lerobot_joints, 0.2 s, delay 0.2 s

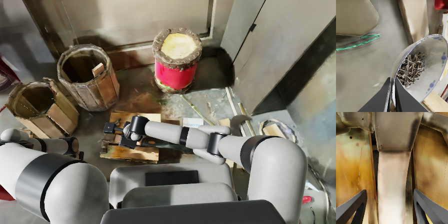R joints -22 -2 -70 -82 6 63 -18, 327 189 117, 5 37 -93, 98 -19 -3, 58. L joints -52 51 -107 -70 -75 -20 -42, 254 469 72, 1 59 -81, 0 81 59, 5. Camera 14 21 990, 45 -3 -89, -7 -100 0
{"right_j1.pos": -22.2, "right_j2.pos": -2.2, "right_j3.pos": -69.8, "right_j4.pos": -82.5, "right_j5.pos": 6.4, "right_j6.pos": 62.8, "right_j7.pos": -18.5, "right_grip.pos": 65, "left_j1.pos": -52.1, "left_j2.pos": 51.0, "left_j3.pos": -107.4, "left_j4.pos": -69.6, "left_j5.pos": -75.4, "left_j6.pos": -19.8, "left_j7.pos": -42.4, "left_grip.pos": 6}

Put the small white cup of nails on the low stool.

{"right_j1.pos": -22.9, "right_j2.pos": -1.2, "right_j3.pos": -69.8, "right_j4.pos": -85.0, "right_j5.pos": 7.0, "right_j6.pos": 64.3, "right_j7.pos": -18.8, "right_grip.pos": 65, "left_j1.pos": -53.6, "left_j2.pos": 51.3, "left_j3.pos": -106.9, "left_j4.pos": -70.6, "left_j5.pos": -74.4, "left_j6.pos": -21.9, "left_j7.pos": -42.8, "left_grip.pos": 0}
